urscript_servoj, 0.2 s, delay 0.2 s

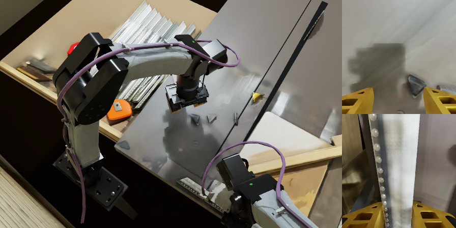R joints 59 103 59 -50 1 -34, 148 -73 13, -3 -7 -100, 100 4 -3, 22. L joints -18 106 73 -58 0 -71, 313 210 54, -1 0 -100, 81 -59 -1, 46. Camera -15 14 817, 33 25 -91, 59 -80 -1
servoj([1.0231, 1.7993, 1.0319, -0.8758, 0.0153, -0.5850]) # right
rq_move(195) # right
servoj([-0.3056, 1.8488, 1.2745, -1.0039, 0.0012, -1.2447]) # left
rq_move(130) # left

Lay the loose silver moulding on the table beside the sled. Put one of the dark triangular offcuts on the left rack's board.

servoj([1.0063, 1.7821, 1.0130, -0.8132, 0.0310, -0.6186]) # right
rq_move(255) # right
servoj([-0.4025, 1.9045, 1.3379, -1.0084, 0.0108, -1.4486]) # left
rq_move(131) # left
